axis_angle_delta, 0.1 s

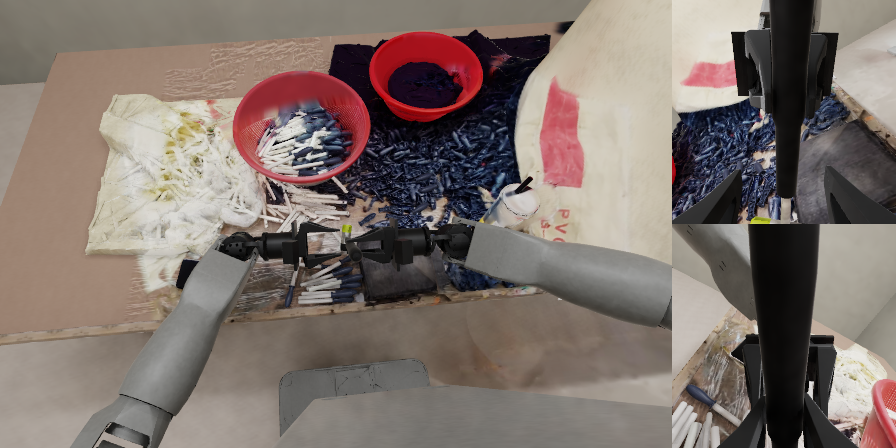R 398 -1 200, 3 100 -3, 87 -1 49, 22. L 423 32 165, -4 -100 0, -87 4 -49, 50. Base. Head -6 66. Camera 165 55 841, 41 -4 -91, -10 -100 0

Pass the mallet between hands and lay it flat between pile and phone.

right position: 0.0 0.0 0.0; rotation: 0.63 0.65 -0.44 0.2; gripper: 0.0
left position: 0.1 -0.4 -0.2; rotation: 0.88 -0.05 0.48 0.7
base: 0.0 0.0 0.0
